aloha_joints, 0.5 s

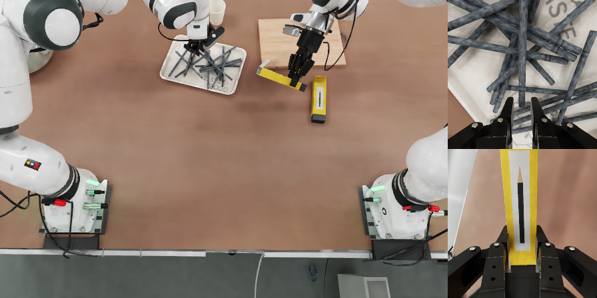R joints -7 37 34 -108 22 103 -81, 369 -193 119, -72 35 -59, 69 26 -68, 30. L joints -20 41 -20 -99 24 136 80, 549 140 53, 5 5 -100, -74 67 -1, 22. Camera -222 21 1028, 35 2 -94, 2 -100 -1
[-0.342, 0.711, -0.342, -1.725, 0.421, 2.380, 1.393, 0.25, -0.124, 0.642, 0.585, -1.888, 0.386, 1.800, -1.419, 0.34]

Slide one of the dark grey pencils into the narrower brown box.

[-0.335, 0.743, -0.358, -1.710, 0.408, 2.384, 1.418, 0.25, -0.085, 0.859, 0.583, -1.612, 0.301, 1.579, -1.496, 0.00]
